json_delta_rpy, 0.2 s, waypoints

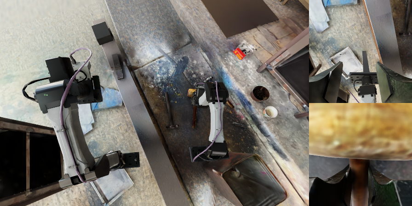R 403 -318 94, 50 -17 -85, -22 -97 6, 23. L 276 293 688, 44 0 -90, 0 -100 0, 61. Camera 40 44 1271, 31 -1 -95, -9 -100 -1

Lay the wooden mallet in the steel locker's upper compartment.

{"right": {"position": {"x": 0.6, "y": 1.0, "z": 7.9}, "rotation": {"roll": 0.4, "pitch": 0.1, "yaw": 0.1}, "grip": 0.00}, "left": {"position": {"x": 7.0, "y": -20.8, "z": -24.5}, "rotation": {"roll": -1.9, "pitch": -3.3, "yaw": -6.4}, "grip": 0.69}}
